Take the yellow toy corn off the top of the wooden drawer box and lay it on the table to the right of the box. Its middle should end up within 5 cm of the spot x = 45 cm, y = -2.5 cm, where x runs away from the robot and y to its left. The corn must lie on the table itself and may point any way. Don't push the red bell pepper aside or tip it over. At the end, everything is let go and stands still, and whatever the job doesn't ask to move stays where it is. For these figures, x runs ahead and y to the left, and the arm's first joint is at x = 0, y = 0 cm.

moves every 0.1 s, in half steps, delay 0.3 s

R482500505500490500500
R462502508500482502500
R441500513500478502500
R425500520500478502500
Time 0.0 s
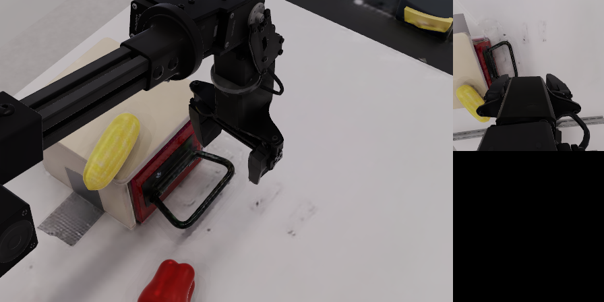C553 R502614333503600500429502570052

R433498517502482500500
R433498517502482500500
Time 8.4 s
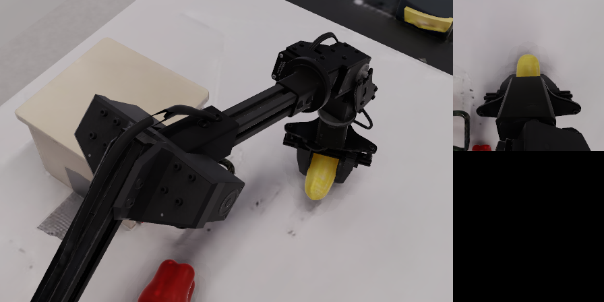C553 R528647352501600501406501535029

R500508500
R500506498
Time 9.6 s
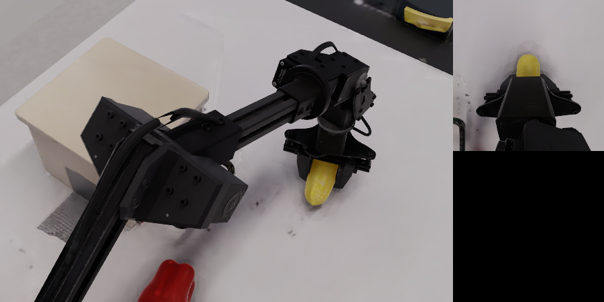C553 R529650352501600501406501535032

hold
hold
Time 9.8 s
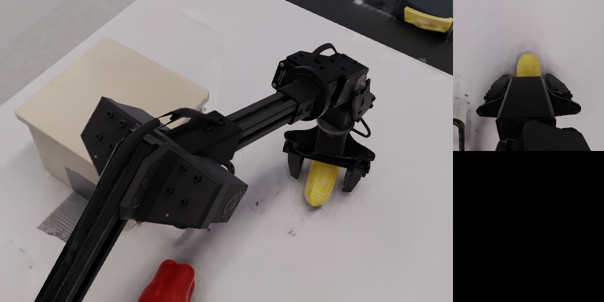C553 R528650352501600501406501535050

hold
R500482500
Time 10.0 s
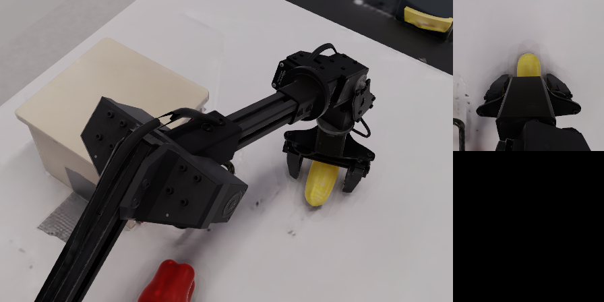C553 R528650352501600501406501535051

R500464500
R500432498
R498406496
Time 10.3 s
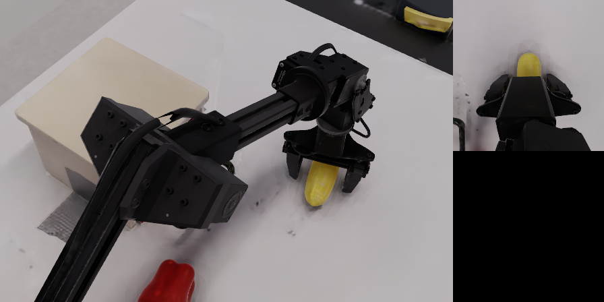C553 R528650352500600500406500535051

R500412496506500494500
R500430494506502494500
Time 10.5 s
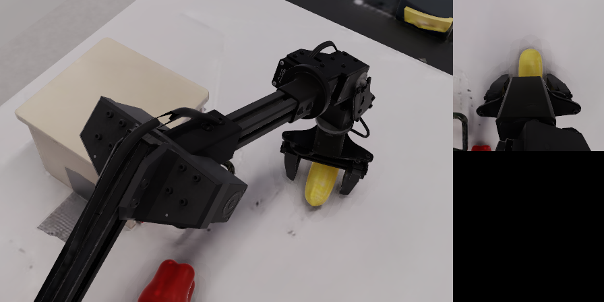C553 R527648351498600498406499535051

R500462494
R500486496
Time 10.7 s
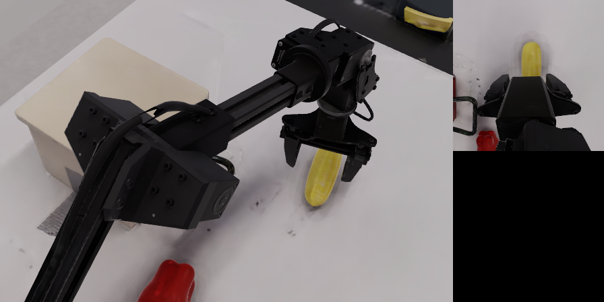C553 R527639351499600499406499535051

R500496498
hold
